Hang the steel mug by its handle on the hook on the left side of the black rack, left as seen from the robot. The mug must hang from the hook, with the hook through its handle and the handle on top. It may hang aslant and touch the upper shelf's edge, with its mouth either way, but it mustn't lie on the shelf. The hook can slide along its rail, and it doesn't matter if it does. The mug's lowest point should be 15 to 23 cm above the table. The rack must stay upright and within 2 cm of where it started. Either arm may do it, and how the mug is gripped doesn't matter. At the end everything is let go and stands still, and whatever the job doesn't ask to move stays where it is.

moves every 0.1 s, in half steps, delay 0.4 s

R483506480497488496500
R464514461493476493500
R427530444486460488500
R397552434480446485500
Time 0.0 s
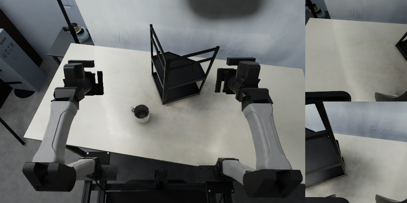C562 R577673356502564577600499499074 L430680357501568573600500499073

R382574437475438481500
R382584440472438478500
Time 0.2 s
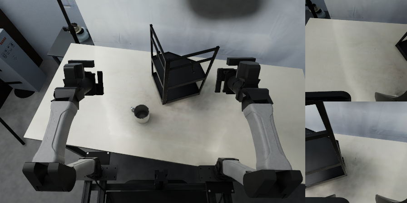C562 R577672356501563577600498500074 L430680357501568573600500499073

R383584446472438478500
R386586452472440476500
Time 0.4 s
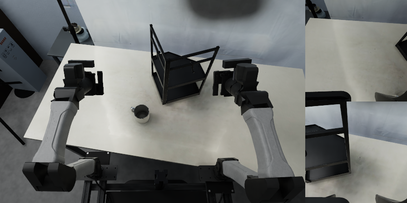C562 R570671352495564577599496510074 L430680357501568573600500499073

R388594456472440474500
R388594456472440474500
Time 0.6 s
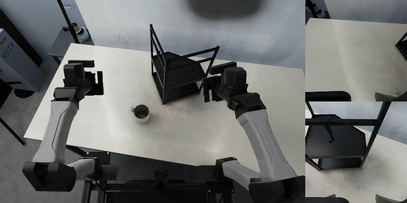C562 R559674348484567572596493527074 L430680357501568573600500499073

R389588460474440474500
R386582464476438475500
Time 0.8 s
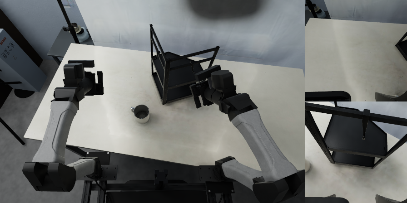C562 R548677344475571566589491544074 L430680357501568573600500499073

R383572473479436479500
R381566477481436481500
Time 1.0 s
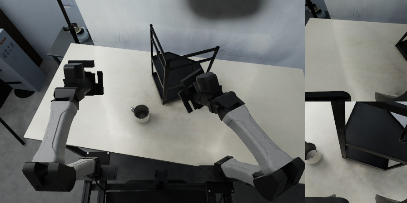C562 R538683341469576557580489558074 L430680357501568573600500499073

R382568479481434481500
R382574479481434481500
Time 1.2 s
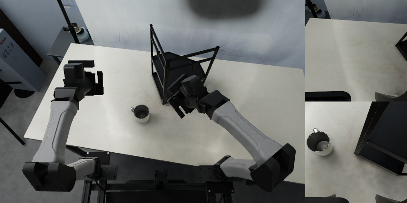C562 R529690338466582546569489571074 L430680357501568573600500499073

R393574485481438483500
R405570490482442485500
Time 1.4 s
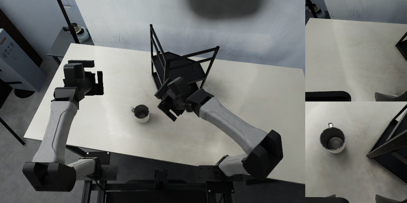C562 R519695337464586536557490582074 L430680357501568573600500499073

R426562495486450488500
R441556499488456490500
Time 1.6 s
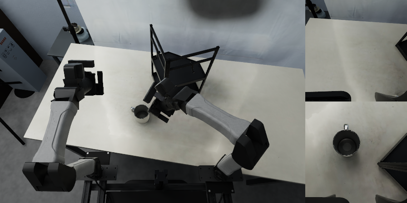C562 R508700336463589526542491590074 L430680357501568573600500499073

R461546496491466491500
R471540496491472493500
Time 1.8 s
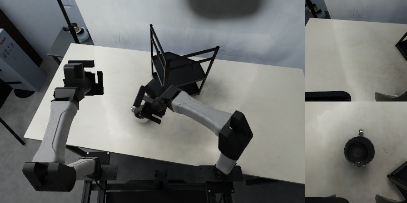C562 R499705335464592516528495596074 L430680357501568573600500499073

R485530492493480495500
R491524491493486495500
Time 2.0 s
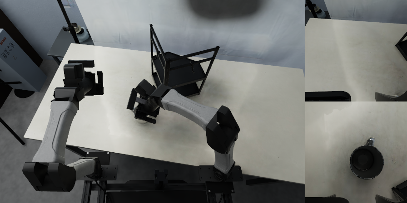C562 R493709336465593509517497598074 L430680358501568573600500499073

R496522488493490495500
R498522488493492495500
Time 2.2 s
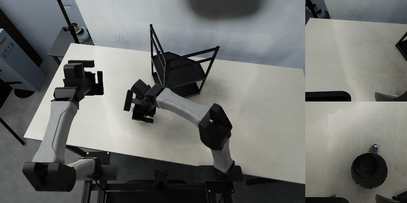C562 R490712337466594505510498599074 L430680358501568573600500499073

R500524488493494495500
R500524488495494495500
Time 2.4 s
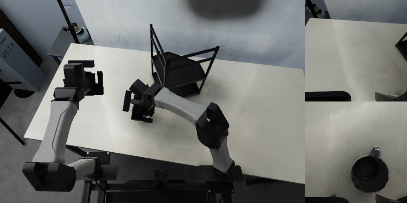C562 R489713337466594503507499600074 L430680358501568573600500499073

R501522490495494495500
R501514492497496496500
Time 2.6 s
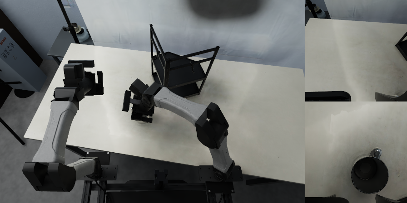C562 R488712337466594503506499600074 L430680358501568573600500499073

R501506496
hold
